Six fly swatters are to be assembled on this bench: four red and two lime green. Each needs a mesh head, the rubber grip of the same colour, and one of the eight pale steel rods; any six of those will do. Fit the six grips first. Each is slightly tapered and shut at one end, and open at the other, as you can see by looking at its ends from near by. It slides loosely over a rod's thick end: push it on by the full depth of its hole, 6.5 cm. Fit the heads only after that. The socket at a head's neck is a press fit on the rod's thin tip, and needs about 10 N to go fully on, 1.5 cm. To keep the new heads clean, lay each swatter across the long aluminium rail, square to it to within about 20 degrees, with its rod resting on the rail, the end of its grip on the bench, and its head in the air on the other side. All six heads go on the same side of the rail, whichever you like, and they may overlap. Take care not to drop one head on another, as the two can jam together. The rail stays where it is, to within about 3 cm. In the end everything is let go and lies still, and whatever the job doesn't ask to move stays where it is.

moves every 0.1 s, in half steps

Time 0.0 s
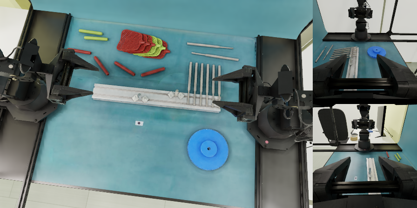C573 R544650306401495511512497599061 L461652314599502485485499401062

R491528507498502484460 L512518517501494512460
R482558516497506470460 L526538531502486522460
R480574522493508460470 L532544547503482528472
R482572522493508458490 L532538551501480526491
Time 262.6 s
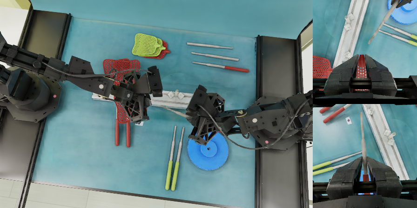C573 R529684296450583525544499590008 L499684308551585508518499402009

R503500510 L515502492
R500504504 L511502495
R500506502 L510502497
R500506500 L510502499
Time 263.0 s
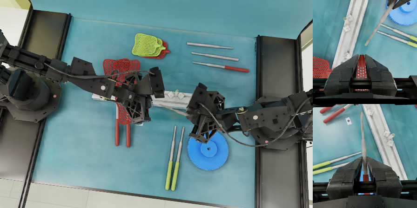C573 R529683296449583525543499590008 L500684308551585508518499402009

R500506502 L508504499
R498506500 L508504499
R498506500 L510502499
R496506500 L510502499
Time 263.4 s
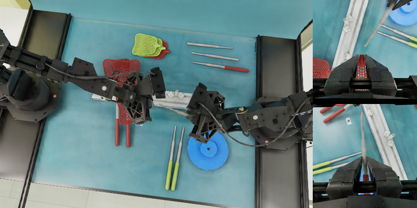C573 R529683296449583525543499590008 L501684308551585509518499402009

R496506500 L508502499
R494506501 L506502499
R494506501 L506502499
R494504501 L508502499
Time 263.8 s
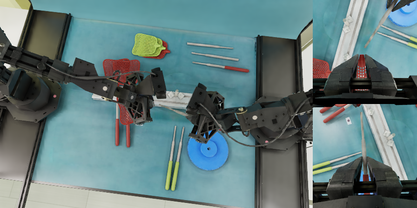C573 R529684296450583525543499590008 L501684308551585509518499402009

R492504501 L508502499
R492502501 L506500497
R494502499 L504500498
R496498498
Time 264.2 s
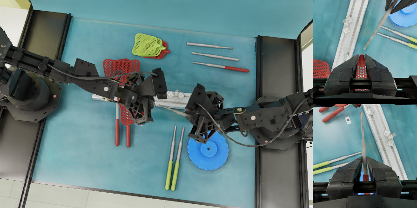C573 R529685297450583525543499590008 L502684307552585509518500402009

R496498498
R496498498
R496498498
R496496498
hold
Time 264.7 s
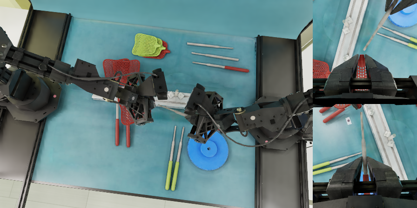C573 R529684296450583525543499590008 L502685307552585509518500402009

hold
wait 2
R494498499494510503493
R489498495489518505493
R490498497490514503493
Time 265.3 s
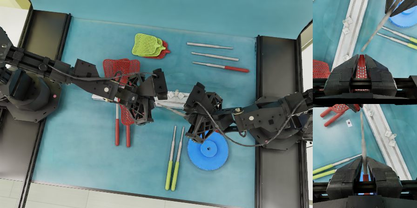C573 R527684296450583525548503588008 L502685307552585509518500402009

R490498499496506502493
R494500501
hold
hold
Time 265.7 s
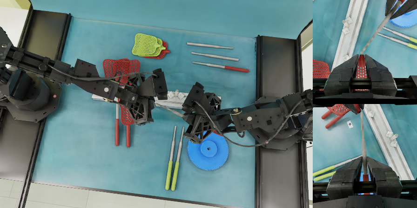C573 R526684296449583525549504587008 L502685307552585509518500402009

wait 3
R502498500504496498493
R502498500507490495493
R500498500509486495493
R500500500509484495493
R498500498506490497493
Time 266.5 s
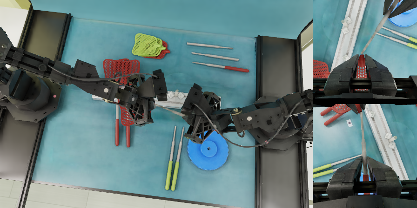C573 R526684296450583525543499590008 L502685307552585509517500401009

R498500498502494500493
R498500502502492500493 L500498504500502500492
R501502506502488502493 L500500504502506500492
R501502512504482504493 L501500506502512500492
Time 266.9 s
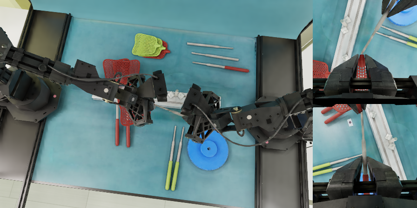C573 R526684297449583524539498592008 L502685306551586508514500401009

R502502516504476504493 L501498506502516498492
R502502520502476504493 L503496508499518494492
R502500520503478508493 L501494506497518494492
R501498512501486506493 L503492506497512494492
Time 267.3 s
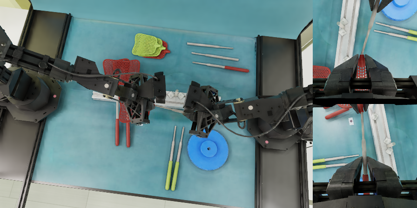C573 R527685300446582518527496596008 L502686306552585502503501400009

R499498510501488506493 L501490506497510494492
R499498512501486506493 L500492504499512494492
R499498512499488506493 L500490504499512494492
R501498512499488506493 L500492504499510494492
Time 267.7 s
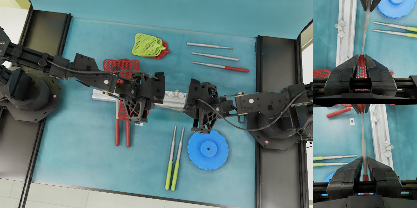C573 R527686302444581514519496598008 L502686307553585498496501400009

R499498512499488508493 L500490504497512494492
R499498510497492506493 L502490504497510494492
R499498508495498507493 L501490506498506496492
R498498504 L500492502
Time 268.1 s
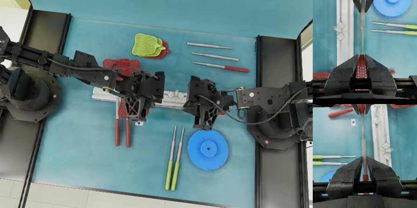C573 R527686303441580510515498599008 L502686307553584495490500401009

L500492502
L500492500
L500492500
L500494502
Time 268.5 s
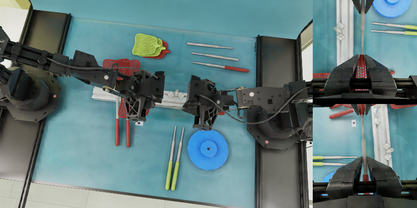C573 R527686303441580510515499599008 L502685307554584494490500401009

L498494502
hold
hold
hold
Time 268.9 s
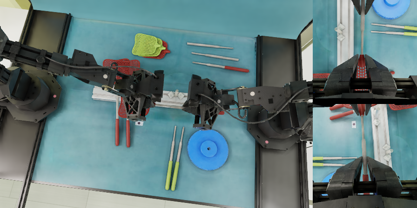C573 R526685303440579510515499599008 L502684307555583494490500401009

hold
R502504500
R494502501 L506504499
R490502501 L512502499
R490502501 L512502499
R484502500 L518502498
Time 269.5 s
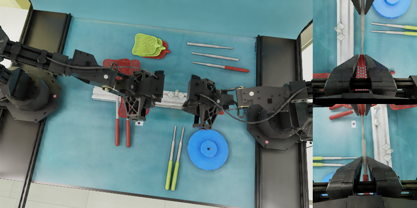C573 R526686303440580510515499599008 L502685307554584494490500401009

R478498502 L524496497
R478494502 L524494497
R478490501 L528490497
R474486503 L530486497499500494492
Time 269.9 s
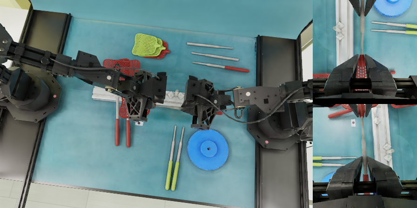C573 R525688304442581510515499599008 L503687307552585494490500401009

R476486503 L528486497499500494492
R478484501 L526482497499500492492
R480482500 L524482497499500492492
R480482500 L524480497499500492492
R480480500 L524480497499500492492
R480482500 L524480497499500492492
R480480500 L526480497499500492492
R480480500 L526480497499500492492
R480480500 L524480497499500492492
R480480500 L524482497499500492492
R480480500 L524482497499500492492
R480480500 L524482497499500492492
R488480499501500506493 L516482498499500492492
R496482498501500506493 L508482499499500492492
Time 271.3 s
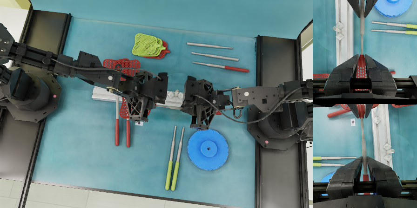C573 R525688304443581510515499599008 L503687307552585495490500401009

R496482498 L508480499499500492528
R494484499 L508482499499500492528
R494490499 L506490499500500496520
R496492498 L502494502
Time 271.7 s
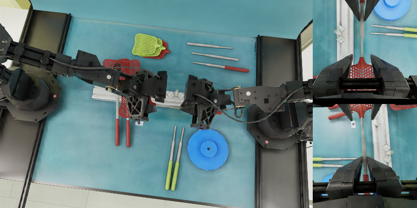C573 R525687304441580510515499599008 L504685307554584494489500401035

R496492498 L502496502
R496492498
R496494498 L502496502
R496496498 L500474520
R498496498 L500452538
R498498498 L501444546
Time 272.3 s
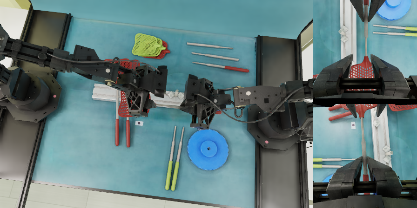C573 R525686304440580510515499599008 L504681311554584494489500401035

R496508496500504500493 L497470559
R494516497498510502493 L490494568498502498500
R493528495500512500493 L485510578
R497526494502508498493 L486516558
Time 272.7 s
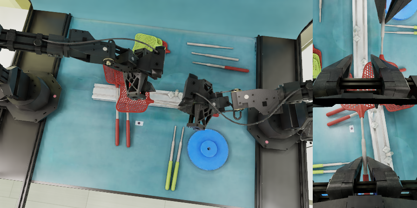C573 R523687304439578514523501597008 L503678323555583493487500401035

R496526496502512496493 L486522556
R492522497500518498493 L484526558
R488520497500522498493 L480530575498500502500
R488512497502514500493 L484524556
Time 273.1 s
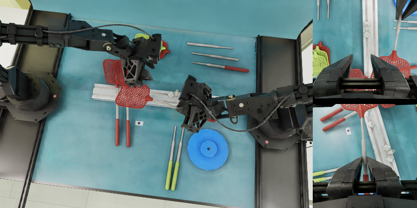C573 R521689304441578521536502593008 L501681334556583493486501401035

R488512499504514500493 L484522554
R484510502502520500493 L484526558496502502500
R482510500502524500493 L480532573
R488508497502516498493 L484532556496498504500
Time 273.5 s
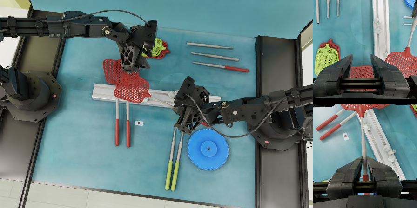C573 R518690305444578528548503587008 L499682345557582493485501401035

R486508500504514498493 L484536554495498507500
R484510502502520500493 L483540558495500507500
R482508500502524500493 L480542573494500505500
R488506499502516500493 L486534556494498505500
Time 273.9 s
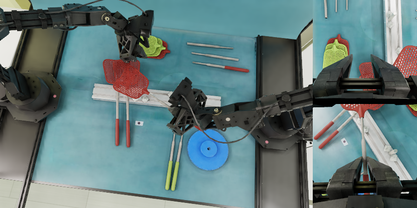C573 R515691305447577535559504580008 L496686357556582492484501401035

R488508499502516500493 L486534552494498505500
R486508502502522500493 L488536556494500505500
R482508500504524500493 L486534572
R488506499504516500493 L490526557
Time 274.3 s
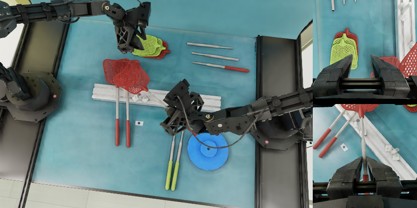C573 R512691305451576542570505571008 L493690367555583491484500401035

R488506499504516500493 L490526555496500500500
R486506502502522500493 L491530559
R484510502502526500493 L488536574494500503500
R490508501504518500493 L492528555
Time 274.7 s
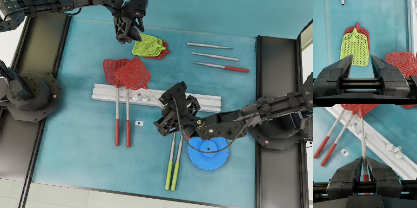C573 R510692305457576548579507561008 L491693378555583490483500402035

R490506501504518500493 L493542543496500500500
R486506502504522502493 L496560537
R484508502502526502493 L495572541496500500500
R480512502504532502493 L493552529494498503500
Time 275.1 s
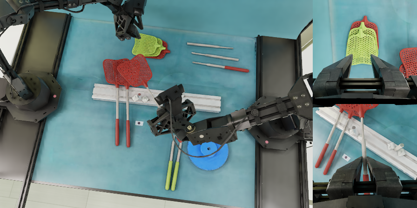C573 R507693306463575555587508548008 L490702385555583490481500402035

R478514504504538502493 L500526514494498501500
R478518502504542502493 L504510502
R480520502504542502493 L504508498
R482520504504542502493 L502508498
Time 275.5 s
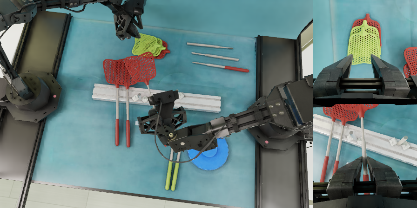C573 R502697306477574564597510523008 L490703386555583489481500402035

R486522504504542502493 L502508498
R489530505504542502493 L500506498
R493536507504540502493
R497548508504526500493
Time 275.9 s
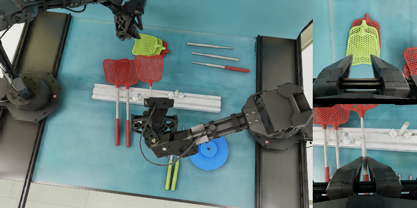C573 R499703306491572568599512500008 L490704386555583488481498402035

R501552508504510498493
R505550509
R503540510
R507536511
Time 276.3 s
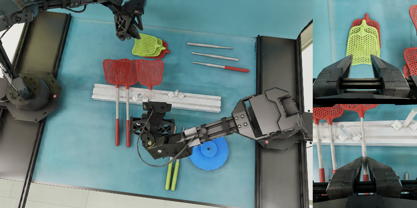C573 R498711306492573568599513497008 L490704386555583488482498402035

R512526513
R513522511
R513518507
R513518507
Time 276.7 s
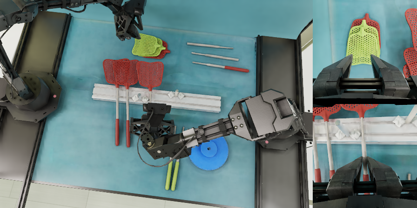C573 R498715306492573568599513497008 L490704386555583488481498402035

R513518505
R512518503
R512518501
R512512501
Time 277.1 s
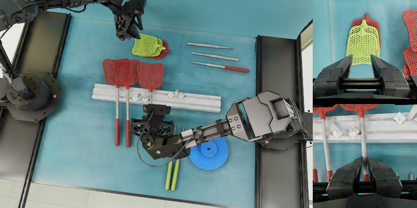C573 R498717306493573568599513496008 L490704386555583488481498402035

R512508503
R512504503
R512504503
R512504503
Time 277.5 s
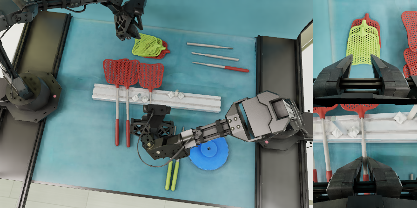C573 R498718306493572569599513496008 L490704386555583488481498402035

R512504503
R510504501
R508502501
R510502501
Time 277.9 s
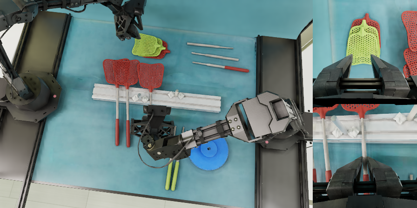C573 R498718306492571570599513497008 L490704386555583488481498402035

R508504501
R506502501
R506502501
R506502501500502498518
R506502501500502498518
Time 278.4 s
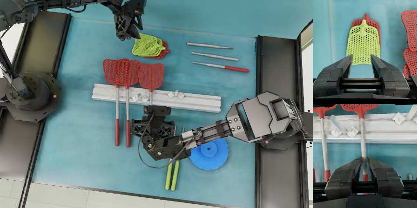C573 R500718306494571570599512497018 L490704386555583488481498402035

R504502502500502498514
R498496500
R496494500
R494496501
R494488501498500504500
R494478501
R494466499499500508500
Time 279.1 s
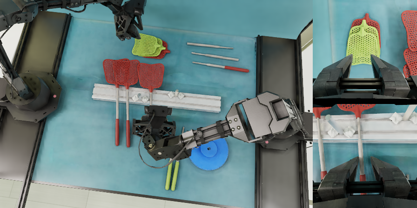C573 R500718306495572570599511496025 L490704386555583488481498402035

R496454498497500510500
R498412496495500509493
R501382494494502503493
R518380464492504499500
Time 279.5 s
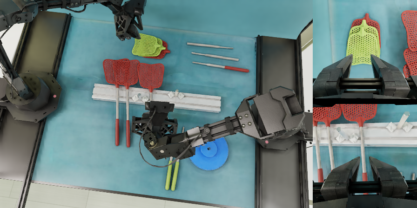C573 R501706305495573568599512495019 L490704386555583488481498402035

R529390434488506499500
R535426418488504499500
R534454412490502501500
R535472416490502501500
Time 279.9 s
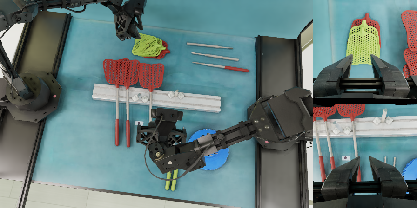C573 R508696293499576565599508492019 L490704386555583488481498402035

R522478443492504503500
R520486447492504503500
R525494439490504501500
R530500428490504501500
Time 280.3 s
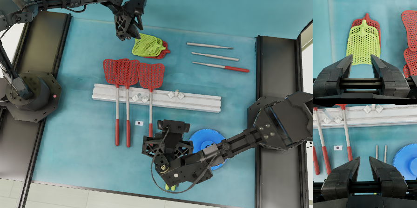C573 R513696283502579562599506489019 L490704386555583488481498402035

R522496443492502503500
R517518454492502501500
R516542460492506501500
R518556462492506499500
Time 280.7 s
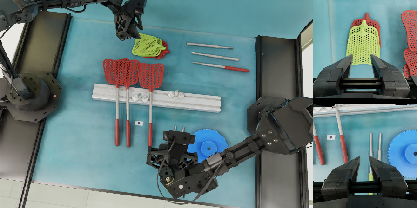C573 R516700275503581558599506487019 L490704386555583488481498402035

R517548470496502496500
R510544483496502496500
R505546491
R504544496
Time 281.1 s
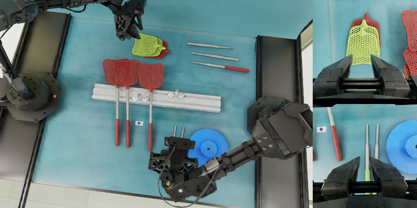C573 R517707272505583556599504486019 L490704386555583488481498402035

R504540498
R504534500498502498500
R504528500
R504524500
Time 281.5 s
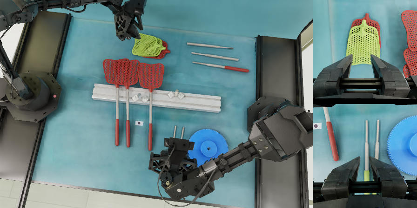C573 R518712271505583555599503486019 L490704386555583488481498402035

R502522500
R502522500498502498500
R502522502
R502516502
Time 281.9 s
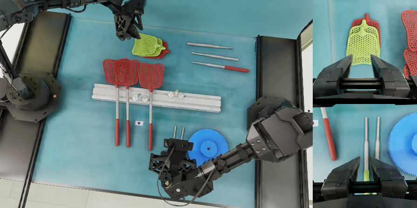C573 R518715271505584554599503486019 L490704386555583488481498402035

R502510504
R502506504
R502506504
R504506504
R502504504
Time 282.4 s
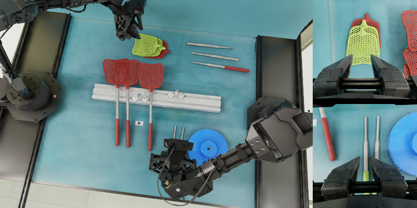C573 R518716271506584554599502486019 L490704386555583488481498402035

hold
hold
hold
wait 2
R500504498500502500500 L522508496500500496485
